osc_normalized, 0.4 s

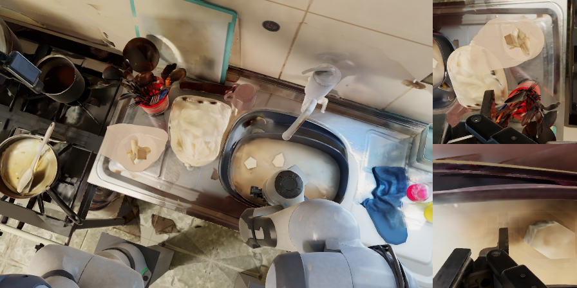R 344 -131 130, 0 0 -100, -15 99 0, 62. L 332 434 694, -10 -23 -97, 0 97 -23, 88. Camera 186 -1 1368, 22 7 -97, 30 -95 0

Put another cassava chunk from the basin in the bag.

[0.000, 0.000, 0.000, 0.000, 0.000, 0.000, 0.49, 0.000, 0.000, 0.000, 0.000, 0.000, 0.000, -1.00]
